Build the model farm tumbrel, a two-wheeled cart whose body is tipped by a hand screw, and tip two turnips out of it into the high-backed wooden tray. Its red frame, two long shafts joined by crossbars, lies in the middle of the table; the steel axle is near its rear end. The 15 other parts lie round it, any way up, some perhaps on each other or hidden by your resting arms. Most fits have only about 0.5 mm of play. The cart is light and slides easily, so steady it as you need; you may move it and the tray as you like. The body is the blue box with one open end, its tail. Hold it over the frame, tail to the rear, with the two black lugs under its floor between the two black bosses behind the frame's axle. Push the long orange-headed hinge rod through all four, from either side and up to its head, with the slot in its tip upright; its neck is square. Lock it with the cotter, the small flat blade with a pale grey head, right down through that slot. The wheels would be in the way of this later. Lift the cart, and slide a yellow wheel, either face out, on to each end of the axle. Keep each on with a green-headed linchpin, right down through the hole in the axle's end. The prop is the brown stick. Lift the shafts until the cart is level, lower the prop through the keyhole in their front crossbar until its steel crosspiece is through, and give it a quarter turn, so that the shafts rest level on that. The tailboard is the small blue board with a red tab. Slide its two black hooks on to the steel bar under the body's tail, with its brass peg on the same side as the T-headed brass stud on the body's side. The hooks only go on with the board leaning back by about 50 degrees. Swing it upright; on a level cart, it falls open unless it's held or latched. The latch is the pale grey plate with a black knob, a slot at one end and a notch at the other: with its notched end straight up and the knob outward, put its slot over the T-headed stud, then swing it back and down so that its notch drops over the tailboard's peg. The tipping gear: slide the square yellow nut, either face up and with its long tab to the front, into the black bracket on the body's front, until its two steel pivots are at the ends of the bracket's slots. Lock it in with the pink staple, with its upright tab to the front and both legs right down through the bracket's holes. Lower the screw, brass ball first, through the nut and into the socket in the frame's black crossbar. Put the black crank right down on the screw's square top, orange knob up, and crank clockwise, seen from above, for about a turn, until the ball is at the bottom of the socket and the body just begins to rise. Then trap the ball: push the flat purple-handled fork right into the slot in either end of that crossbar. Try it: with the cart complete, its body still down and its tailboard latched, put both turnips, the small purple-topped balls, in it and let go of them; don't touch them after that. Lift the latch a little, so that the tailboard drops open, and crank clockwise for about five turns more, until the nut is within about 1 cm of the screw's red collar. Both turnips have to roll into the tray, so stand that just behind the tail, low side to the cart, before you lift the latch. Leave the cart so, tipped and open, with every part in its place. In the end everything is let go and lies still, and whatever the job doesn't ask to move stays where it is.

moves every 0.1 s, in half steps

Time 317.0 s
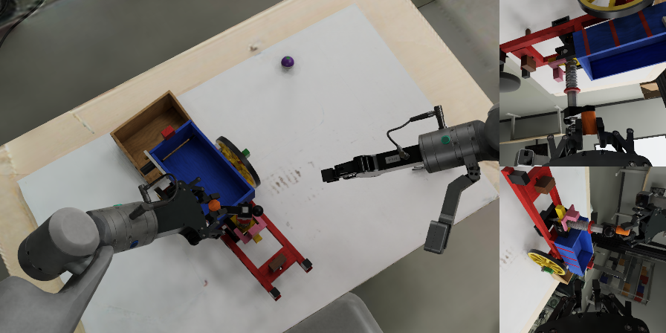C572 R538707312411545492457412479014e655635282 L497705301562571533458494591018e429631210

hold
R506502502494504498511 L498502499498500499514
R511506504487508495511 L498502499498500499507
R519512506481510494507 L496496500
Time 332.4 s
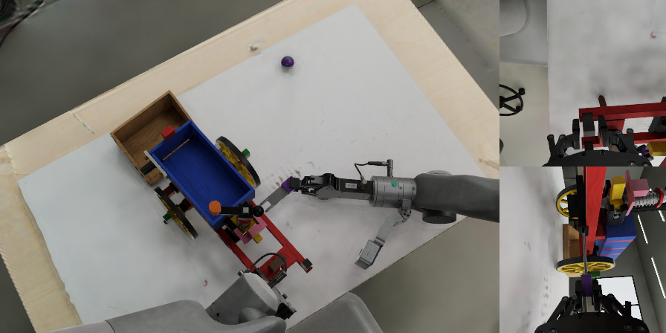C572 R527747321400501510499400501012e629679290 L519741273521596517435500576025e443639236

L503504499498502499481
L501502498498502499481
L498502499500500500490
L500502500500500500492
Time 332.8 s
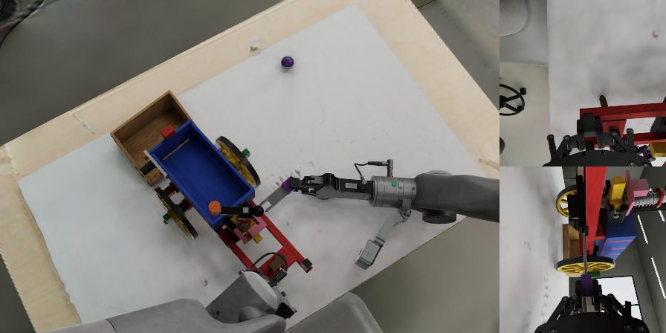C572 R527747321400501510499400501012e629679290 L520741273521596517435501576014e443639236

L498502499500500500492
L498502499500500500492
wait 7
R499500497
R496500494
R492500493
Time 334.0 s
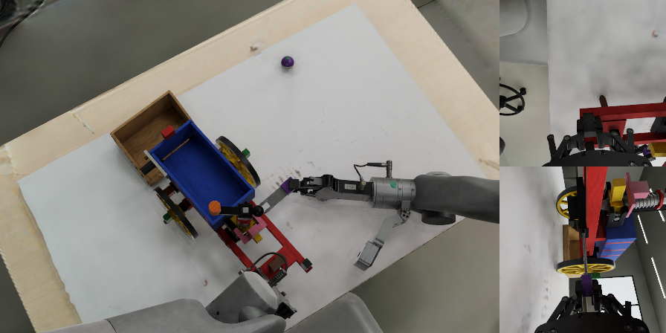C572 R527747321400501510499400501012e629679290 L520741273521596517435501576014e443639236

R492500493
R494498493
R494500493
R493500495
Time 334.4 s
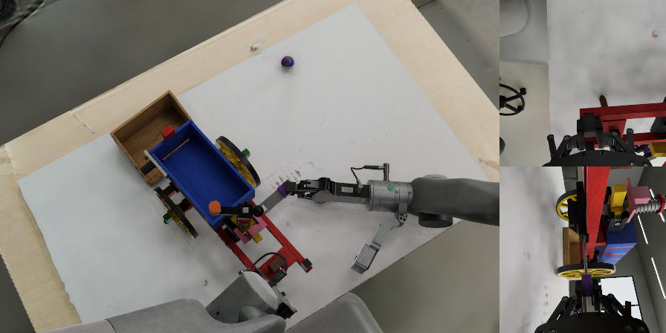C572 R525747319400501510499400501012e629680290 L520741273521596517435501576014e443639236

R492500493
R490500492
R490500492
R490500492
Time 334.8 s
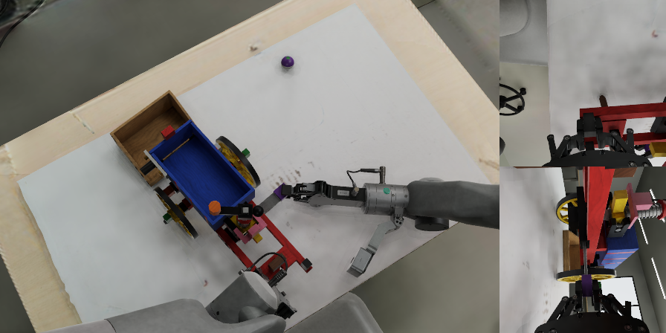C572 R523747318400501510499400501012e629680290 L520741273521596517435501576014e443639236

R492500493
R492500493
R492500493
R492500493
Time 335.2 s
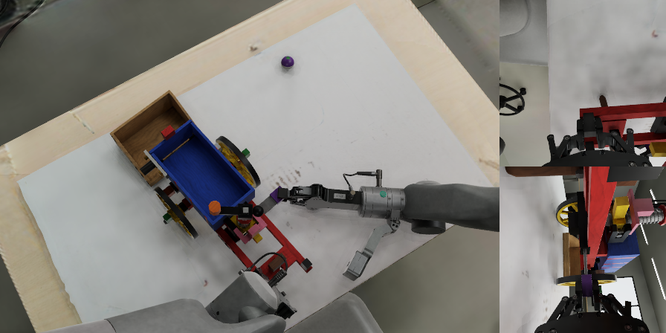C572 R522747316400501510499400501012e629681290 L520741273521596517435501576014e443639236

R490500492
R490500492
R490500492
R492500493
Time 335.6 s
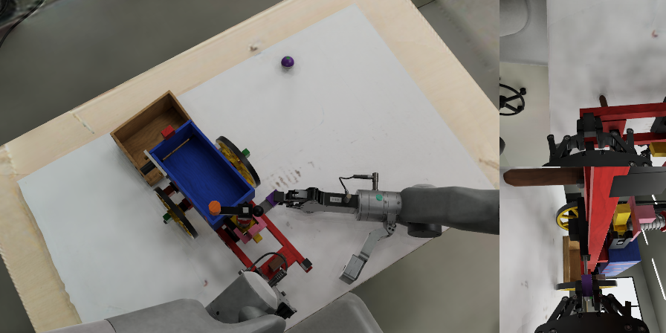C572 R520747315400501510499400501012e628681289 L520741273521596517435501576014e443639236

R490500492
R492500493
R492500493
R490500492
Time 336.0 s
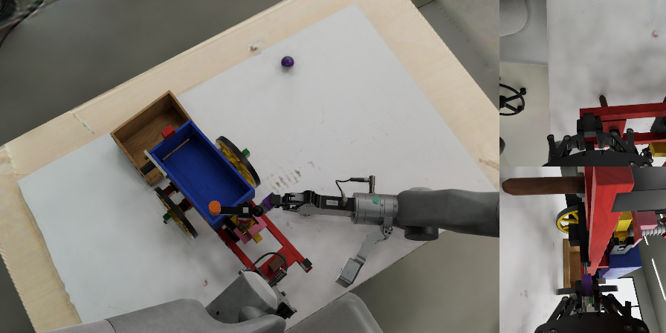C572 R518747313400501510499400501012e628681289 L520741273521596517435501576014e443639236

R490500492
R492500493
R493500495
R493500495
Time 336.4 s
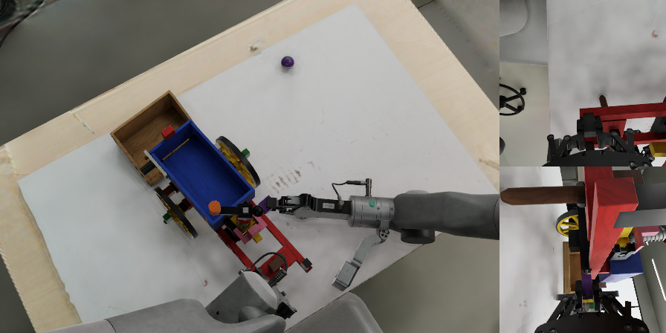C572 R517747312400501510499400501012e628682289 L520741273521596517435501576014e443639236

R493500495
R492500493
R492500493
R495500496
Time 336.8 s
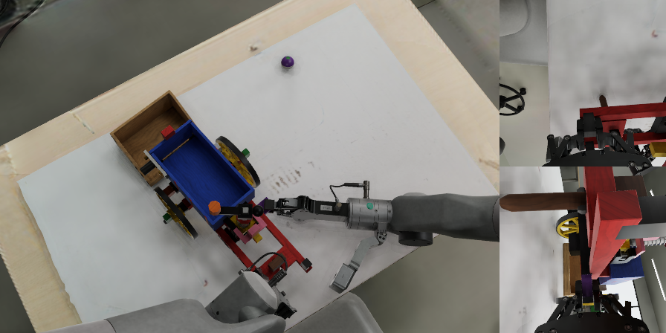C572 R516747311400501510499400501012e627682289 L520741273521596517435501576014e443639236

R497500497
R497500497
R497500497
R497500497
R497500497
R497500497
R497500497
R497500497
R497500497
R497500497498500499514 L501502498500500500514
R497500497498500499507 L501502498500500500507
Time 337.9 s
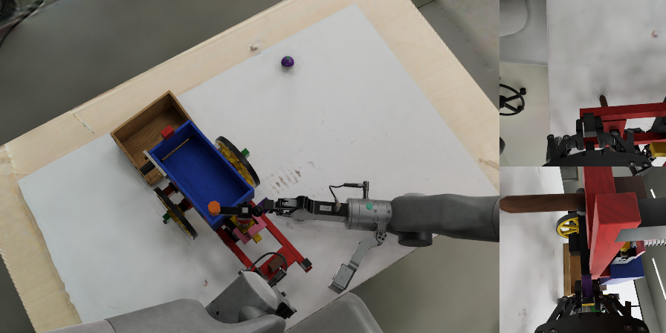C572 R515747311401501510499400501016e627682289 L520742273521596517435501576019e443639236

hold
hold
hold
hold
R504500500 L499494497
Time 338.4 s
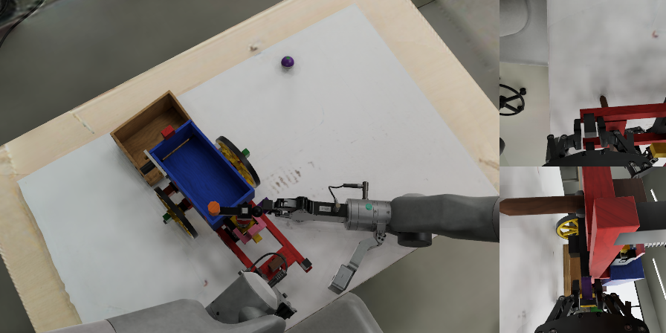C572 R515747311400501510499400501019e628682289 L520742273521596517435501576021e443639236

R511500500 L499490497
R522500500 L496480499
R529500498 L496470500
R536502497 L494462500
